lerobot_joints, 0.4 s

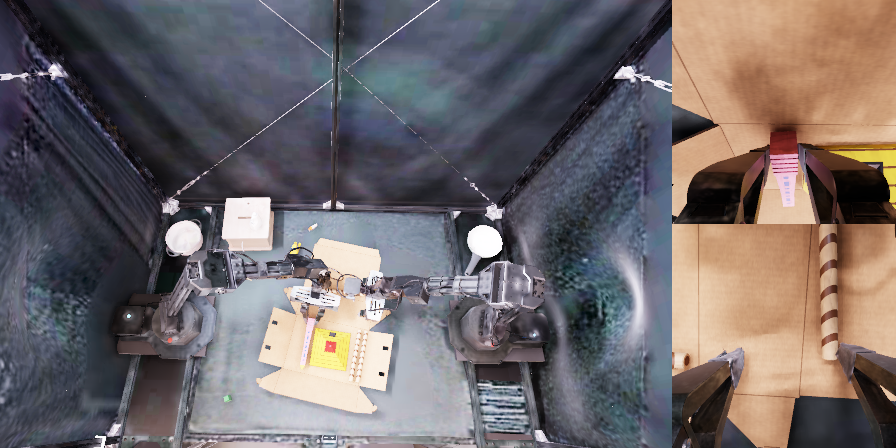R joints -15 5 40 11 20 -18, 80 -94 29, 4 42 -91, 99 -11 -1, 68. L joints 18 30 5 -28 72 -50, 20 67 22, -49 11 -87, -20 -98 -1, 21. Camera -224 7 1250, 43 -1 -90, 1 -100 2
{"right_j1.pos": -15.0, "right_j2.pos": 4.7, "right_j3.pos": 39.8, "right_j4.pos": 11.4, "right_j5.pos": 20.0, "right_j6.pos": -17.6, "right_grip.pos": 99, "left_j1.pos": 17.5, "left_j2.pos": 30.4, "left_j3.pos": 5.2, "left_j4.pos": -27.5, "left_j5.pos": 71.6, "left_j6.pos": -49.5, "left_grip.pos": 30}

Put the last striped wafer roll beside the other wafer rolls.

{"right_j1.pos": -14.4, "right_j2.pos": 4.4, "right_j3.pos": 40.2, "right_j4.pos": 10.1, "right_j5.pos": 19.6, "right_j6.pos": -16.9, "right_grip.pos": 100, "left_j1.pos": 17.2, "left_j2.pos": 31.1, "left_j3.pos": 3.9, "left_j4.pos": -27.3, "left_j5.pos": 72.2, "left_j6.pos": -49.4, "left_grip.pos": 0}
